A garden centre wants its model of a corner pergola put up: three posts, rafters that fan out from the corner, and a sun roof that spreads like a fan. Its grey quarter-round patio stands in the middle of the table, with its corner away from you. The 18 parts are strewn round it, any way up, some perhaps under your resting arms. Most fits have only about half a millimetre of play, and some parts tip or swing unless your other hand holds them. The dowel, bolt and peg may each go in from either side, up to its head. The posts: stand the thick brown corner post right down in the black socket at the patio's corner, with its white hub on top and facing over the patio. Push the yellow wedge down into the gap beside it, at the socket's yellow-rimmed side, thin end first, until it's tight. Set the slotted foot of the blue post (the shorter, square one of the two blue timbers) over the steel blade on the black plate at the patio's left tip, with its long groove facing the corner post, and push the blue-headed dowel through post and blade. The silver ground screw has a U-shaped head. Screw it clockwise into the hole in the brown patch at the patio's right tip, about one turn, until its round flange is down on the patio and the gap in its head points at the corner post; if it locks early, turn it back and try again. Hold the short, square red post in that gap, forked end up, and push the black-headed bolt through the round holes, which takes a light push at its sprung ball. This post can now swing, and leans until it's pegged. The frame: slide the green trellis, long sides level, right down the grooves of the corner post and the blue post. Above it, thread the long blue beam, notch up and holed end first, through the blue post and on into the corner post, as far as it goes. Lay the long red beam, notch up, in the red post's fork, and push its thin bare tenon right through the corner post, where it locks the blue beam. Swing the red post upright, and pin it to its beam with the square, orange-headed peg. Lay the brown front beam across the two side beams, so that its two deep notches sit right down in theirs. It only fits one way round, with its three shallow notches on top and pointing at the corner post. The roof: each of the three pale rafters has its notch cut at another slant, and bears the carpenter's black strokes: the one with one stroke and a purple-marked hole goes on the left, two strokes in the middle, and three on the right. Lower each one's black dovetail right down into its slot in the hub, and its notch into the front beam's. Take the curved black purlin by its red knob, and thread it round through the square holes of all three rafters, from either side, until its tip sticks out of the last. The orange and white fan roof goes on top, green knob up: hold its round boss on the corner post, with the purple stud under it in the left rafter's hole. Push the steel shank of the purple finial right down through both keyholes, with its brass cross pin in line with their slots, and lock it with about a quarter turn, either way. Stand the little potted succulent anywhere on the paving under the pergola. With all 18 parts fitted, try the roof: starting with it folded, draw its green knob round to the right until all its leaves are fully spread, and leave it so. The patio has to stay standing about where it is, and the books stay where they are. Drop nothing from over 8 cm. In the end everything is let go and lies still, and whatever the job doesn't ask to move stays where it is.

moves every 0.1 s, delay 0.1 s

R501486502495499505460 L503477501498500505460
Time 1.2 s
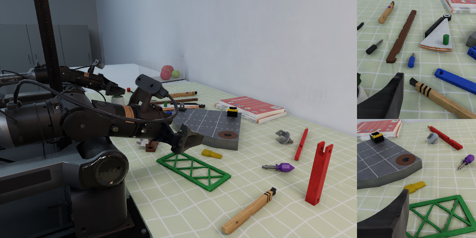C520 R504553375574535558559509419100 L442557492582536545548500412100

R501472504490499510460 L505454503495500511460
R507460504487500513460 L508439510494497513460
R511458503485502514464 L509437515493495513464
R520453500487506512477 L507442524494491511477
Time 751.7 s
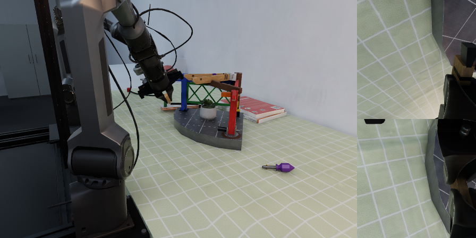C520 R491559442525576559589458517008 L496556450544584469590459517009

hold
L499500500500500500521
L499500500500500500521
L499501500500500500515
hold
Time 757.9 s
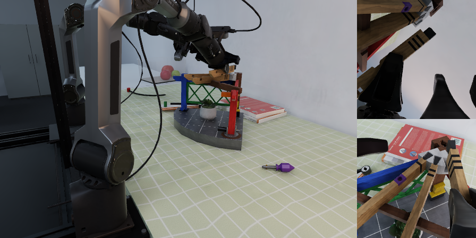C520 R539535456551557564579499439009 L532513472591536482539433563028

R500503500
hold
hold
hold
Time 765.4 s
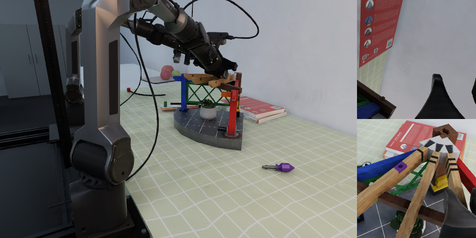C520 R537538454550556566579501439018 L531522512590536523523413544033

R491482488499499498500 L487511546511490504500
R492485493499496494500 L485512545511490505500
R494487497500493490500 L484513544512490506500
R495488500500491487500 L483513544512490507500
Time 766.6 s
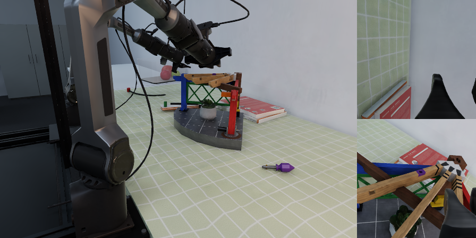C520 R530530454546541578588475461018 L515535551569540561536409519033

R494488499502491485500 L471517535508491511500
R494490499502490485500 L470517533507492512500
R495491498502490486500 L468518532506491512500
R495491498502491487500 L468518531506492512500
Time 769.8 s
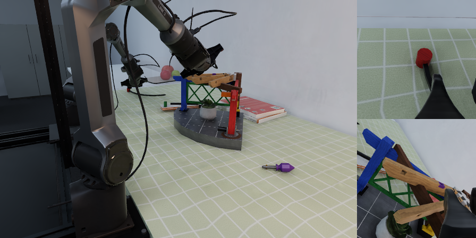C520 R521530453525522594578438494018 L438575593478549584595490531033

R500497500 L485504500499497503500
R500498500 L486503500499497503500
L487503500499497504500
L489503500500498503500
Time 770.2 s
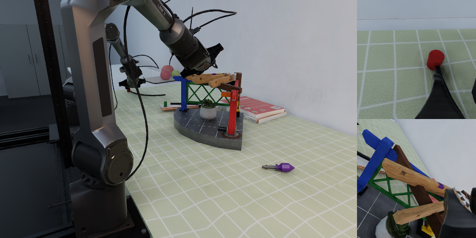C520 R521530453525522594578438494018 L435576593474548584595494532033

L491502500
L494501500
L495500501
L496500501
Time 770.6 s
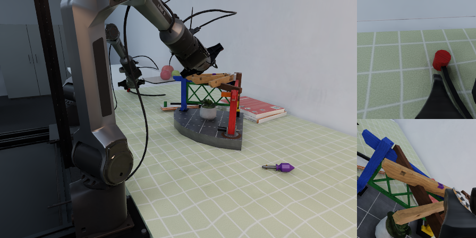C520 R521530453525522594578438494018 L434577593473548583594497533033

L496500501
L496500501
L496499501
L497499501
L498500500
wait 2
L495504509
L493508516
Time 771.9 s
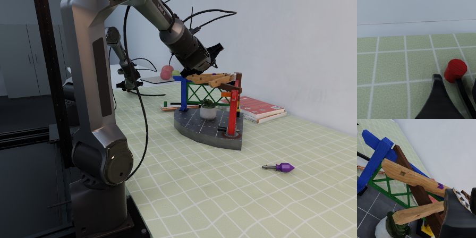C520 R521530453525522594578438494018 L429580598470548583594499535033

L501503512
L502502509
L502502508
L502502509
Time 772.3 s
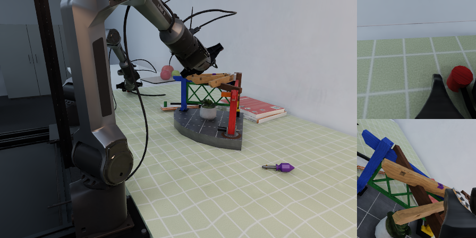C520 R521530453525522594578438494018 L428582601470548583594499535033

L502502510
L502501509
L503500506
L503500504
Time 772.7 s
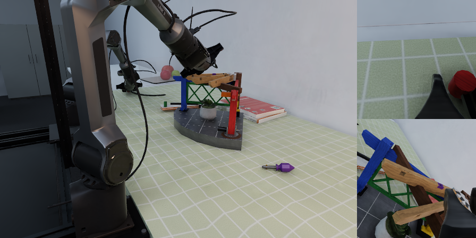C520 R521530453525522594578438494018 L428583603470548583594498535033

L504499503
L504499503
L504499503
L504499503
L504499503
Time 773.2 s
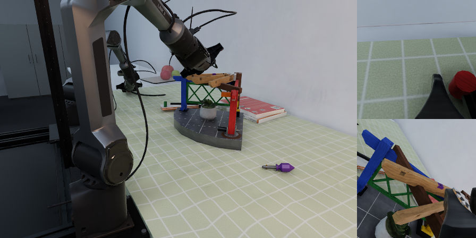C520 R521530453525522594578438494018 L428583603470548583594498534033

L503499502
L502499501
hold
hold
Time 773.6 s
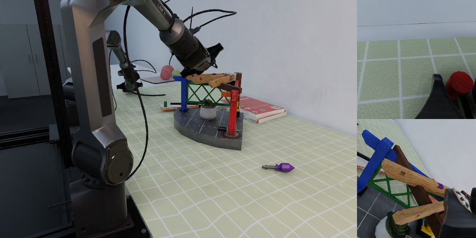C520 R521530453525522594578438494018 L429583604472548583594497534033

L500499501500500500467
L500499501500500500467
L500499500500500500480
L500500500499500500481
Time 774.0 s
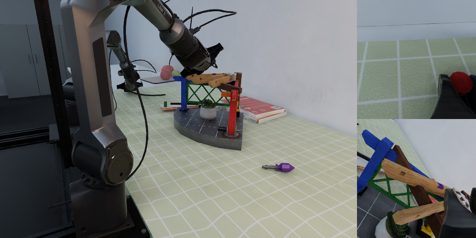C520 R521530453525522594578438494018 L429583604472548583594497534020

L500500500499500500481
hold
hold
hold
hold
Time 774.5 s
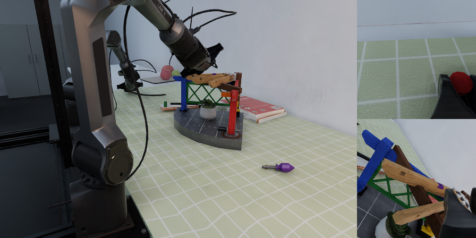C520 R521530453525522594578438494018 L429583604472549583594497534020

L499485500
L499470499
L514469504501504498490
L529474510503508496490
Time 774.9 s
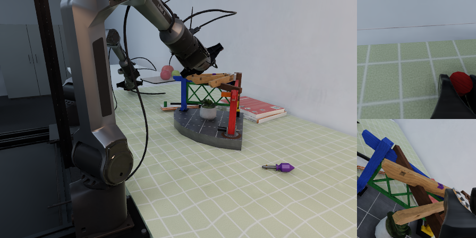C520 R521530453525522594578438494018 L429579604472550582594498534020

L541483512503512495490
L533489508502509496490
L536490507502511496490
L540490508502512496490
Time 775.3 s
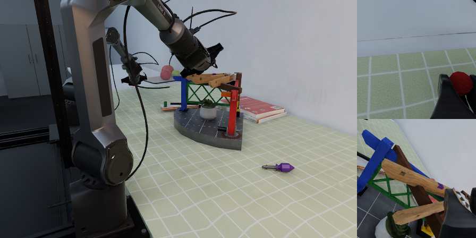C520 R521530453525522594578438494018 L438574607482549585596491526020

L546489509503514495490
L536493506502510497490
L536494503501510497490
L539493503501511496490
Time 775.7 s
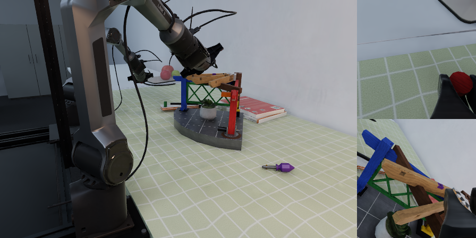C520 R521530453525522594578438494018 L449570609494547588598486514020

L546491503501513496490
L535493502501511497490
L536492500501511498490
L539491499502512497490
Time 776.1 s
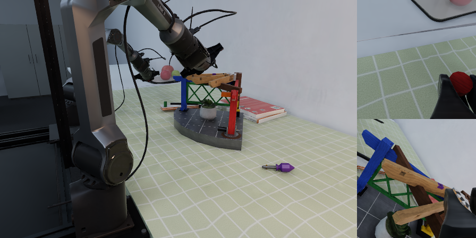C520 R521530453525522594578438494018 L461568610506547588598482503020

L546489499502514497490
L536492498501511497490
L537492496501511497490
L539491495501511497490
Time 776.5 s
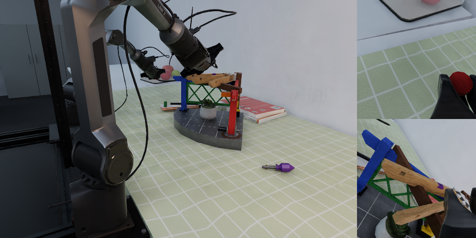C520 R521530453525522594578438494018 L472564610519545587597478490020

L545489494501513497490
L535492494501510498490
L536491492501511498490
L538490490501512499490
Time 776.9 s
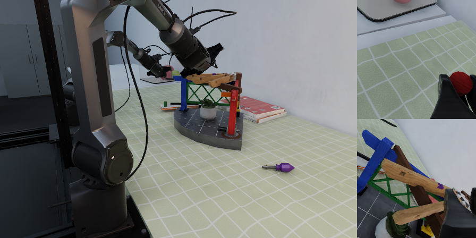C520 R521530453525522594578438494018 L483561608530543585595475480020

L544488489501514498490
L534491490501511499490
L534491488501511499490
L537490487501512499490
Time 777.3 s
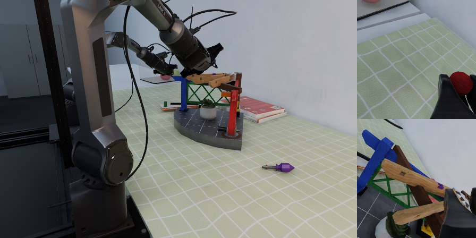C520 R521530453525522594578438494018 L494558606541542581591473468020

L542488485501514499490
L533491487501511499490
L533491484501512500490
L535490482501512499490
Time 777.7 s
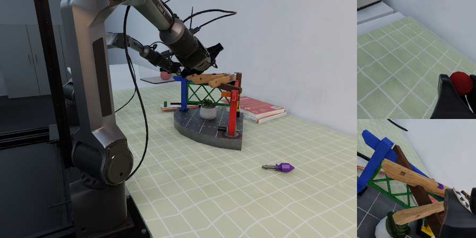C520 R521530453525522594578438494018 L503554602551540576586472458020

L540488480502514499490
L531491483502511500490
L531491481502512501490
L533490479502513501490
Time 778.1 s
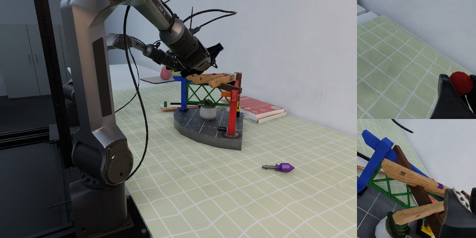C520 R521530453525522594578438494018 L514551597561538569579470447020

L538487475502514500490
L529491480501511500490
L529491477501511501490
L531491475501512501490
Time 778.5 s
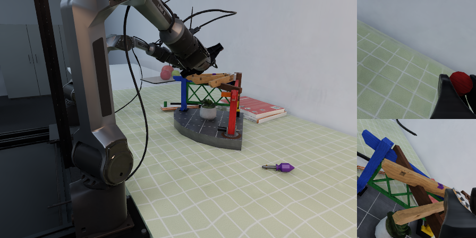C520 R521530453525522594578438494018 L522547591569537563572472437020

L535488471501514501490
L526491478500510500490
L526492474500511500490
L527491472501512501490
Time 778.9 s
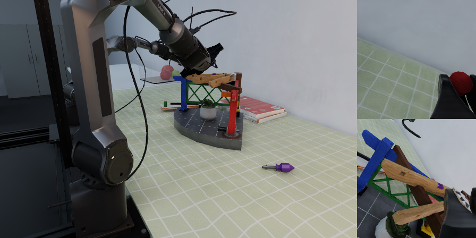C520 R521530453525522594578438494018 L532544583577536553563473427020

L531489467502514501490
L524492475501510501490
L524492472502511502490
L524492469502512502490
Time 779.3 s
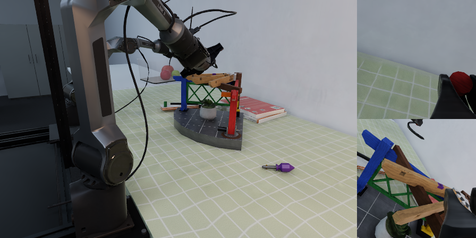C520 R521530453525522594578438494018 L539540575583536543553475419020

L527491464502514503490
L520492472501510502490
L520493469501511502490
L520493466502512503490
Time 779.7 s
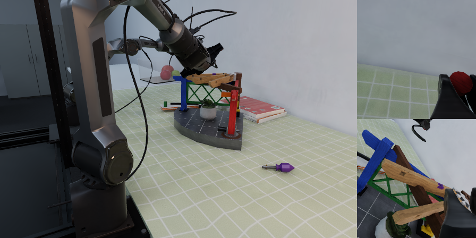C520 R521530453525522594578438494018 L546538566587537533543478412020

L523491461502514503490
L517494470502510503490
L516494467502510503490
L516494464502511503490
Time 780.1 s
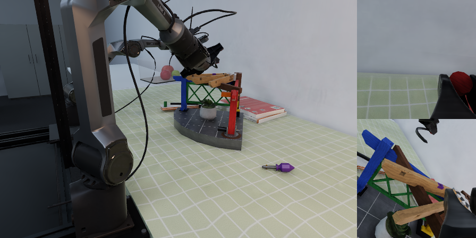C520 R521530453525522594578438494018 L551535556589539523532481407020

L517493459503513504490
L513495468502510503490
L511496466502510504490
L511496462503511505490
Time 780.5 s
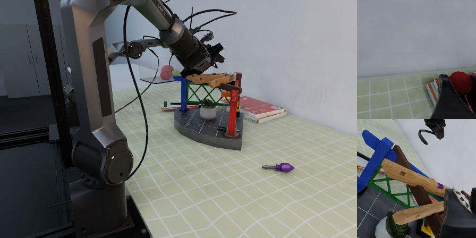C520 R521530453525522594578438494018 L555533545590541512520485403020

L512495457504513505490
L509496468502509504490
L507497465503510505490
L506497461503510506490
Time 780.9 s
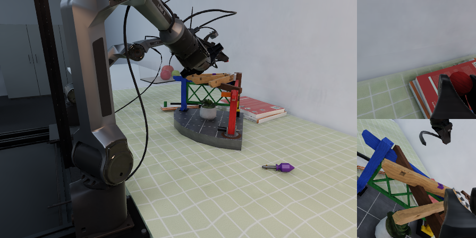C520 R521530453525522594578438494018 L558531534589545503508490401020

L506497456505512506490
L504498468503508504490
L502499469503508504490
L501500471504507505490
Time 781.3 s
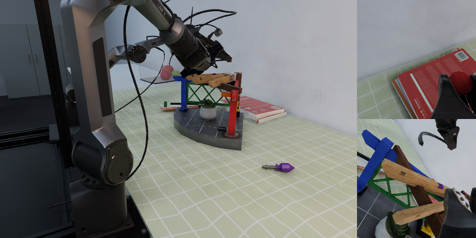C520 R521530453525522594578438494018 L559530522587550495497494400020

L499498473504507505490
L499495476504506504490
L500498478503505503490
L501505485501503502490
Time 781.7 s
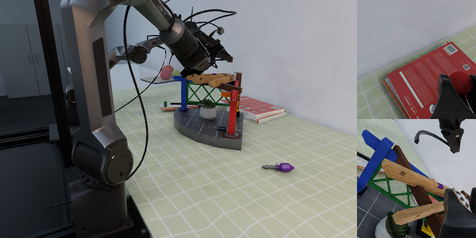C520 R521530453525522594578438494018 L558529515584554491490499401020

L501509492
L501507496
L502501497
L503497497501500496490
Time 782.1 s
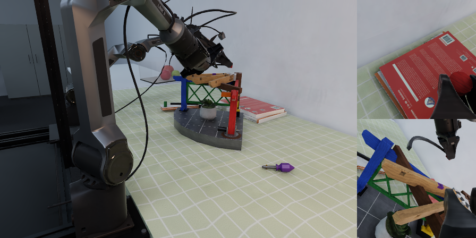C520 R521530453525522594578438494018 L558535513581558489488498401020

L503497497501500496490
L502495497500500497490
L501493497
L501491497
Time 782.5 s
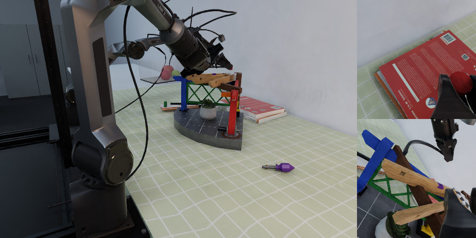C520 R521530453525522594578438494018 L558537513581557489487499401020

L501492497
L502491497
L502491497
L502491497
L501492497
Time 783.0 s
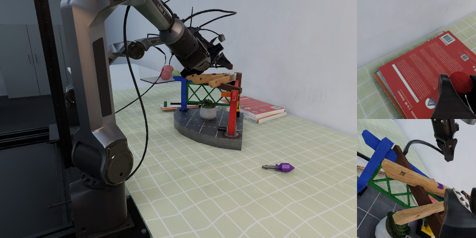C520 R521530453525522594578438494018 L558537513581557489487499401020

L501493496
L501493496
L502492497
L502491497
L502491497
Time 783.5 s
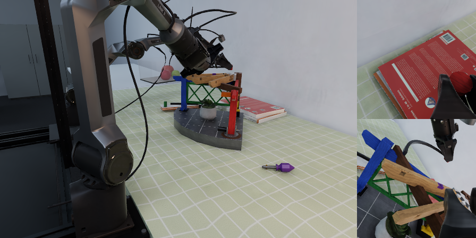C520 R521530453525522594578438494018 L558537513581557489487499401020

L501492497
L501492497
L501492497
L502491497
L502491497
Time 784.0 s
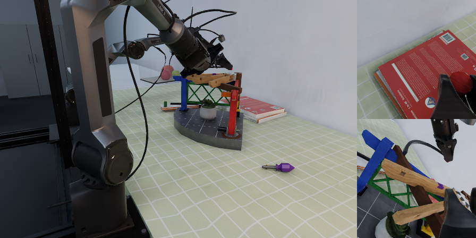C520 R521530453525522594578438494018 L558537513581557489487499401020

L502491497
L502491497
L502490498
L502491497
L502491497
L501492497
L501492498
L501492497
L502492497
L502493497
L501492497
L501492497
L502493497
L502493497
L501492497
L501495497
L500496497500499498490
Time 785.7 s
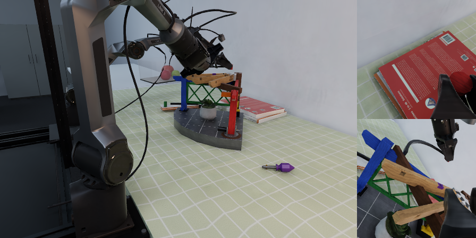C520 R521530453525522594578438494018 L558537513581557489487499401020

L500498497500498497490
L500497497501498497490
L499496498501498497490
L498494497500498497490
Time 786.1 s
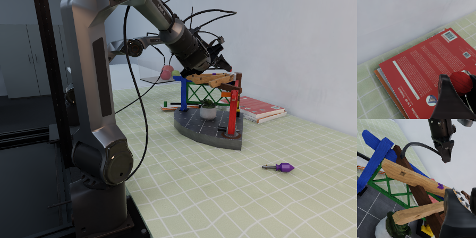C520 R521530453525522594578438494018 L557539513581557490489499401020

L497494496500497497490
L497494496500496497490
L499493496500497497490
L501491496500498497490
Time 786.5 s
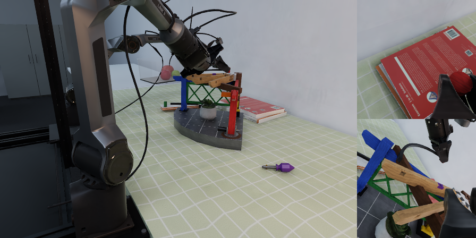C520 R521530453525522594578438494018 L556540513582557493492499400020

L501491496500499497490
L501491496
L501492496
L502492496
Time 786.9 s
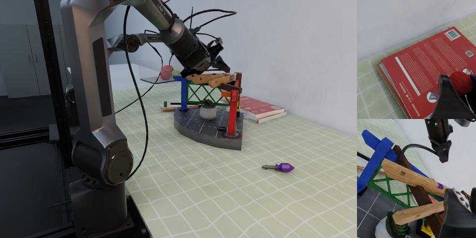C520 R521530453525522594578438494018 L555540513582557493493499400020

L502492496
L501492496
L501491496
L502492496
L502491496
L502491496
L502491496
L502491496
L501491496
L501492497
L501494498
L500497499
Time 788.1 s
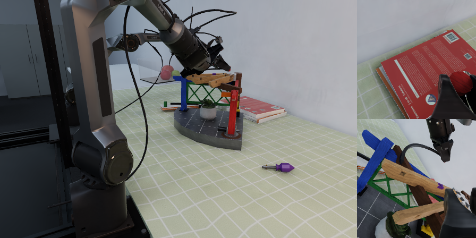C520 R521530453525522594578438494018 L556539513583555494493499400020

L500498499
L500498499
hold
L500498499
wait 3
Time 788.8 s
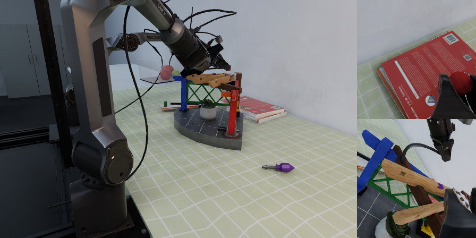C520 R521530453525522594578438494018 L556538512583555494493499400020

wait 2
L499501500500499500507
L498501500
L498501500500498500500
L498500500
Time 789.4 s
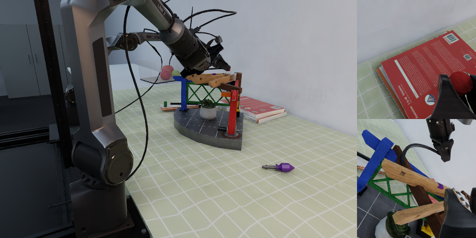C520 R521530453525522594578438494018 L555538512583555494494499400020

L497500500501498500500
L497500501
L497500501500497500500
L497501501
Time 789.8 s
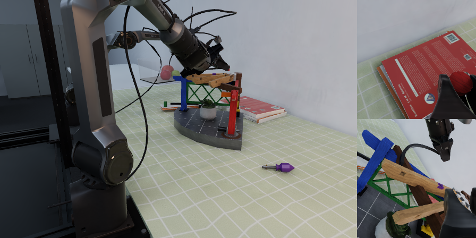C520 R521530453525522594578438494018 L555538512584555496495499400020

L497501501500497501500
L497501501
L496501502501497501500
L496501502
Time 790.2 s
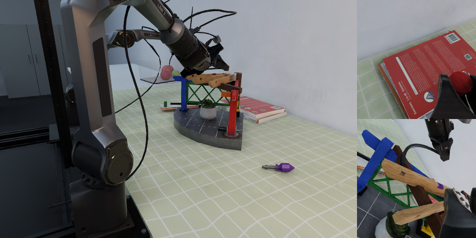C520 R521530453525522594578438494018 L554538512584555498498499400020

L496501502500497500500
L497501501
L497501501500497500500
L497501501
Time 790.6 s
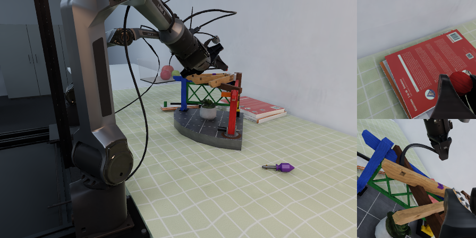C520 R521530453525522594578438494018 L553538512584555500500499400020

L497500501500497500500
L497501501
L497500501501497501500
L497501501
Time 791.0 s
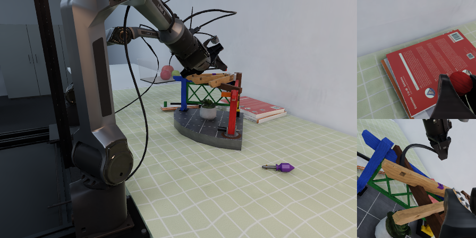C520 R521530453525522594578438494018 L552538512584555502503499400020

L497500501500497501500
L496500501
L497500501
hold
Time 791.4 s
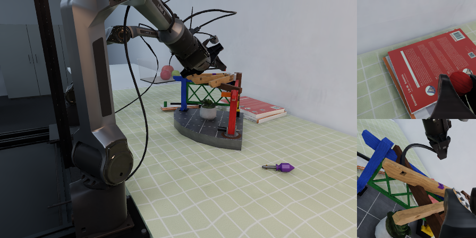C520 R521530453525522594578438494018 L551538512583555504505499400020

hold
hold
hold
hold
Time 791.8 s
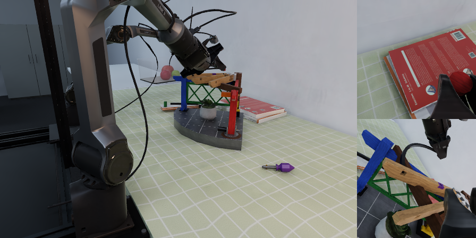C520 R521530453525522594578438494018 L551538512583555504506499400020

hold
L498501500500498500500
L497502499500497499500
L496502499500496499500
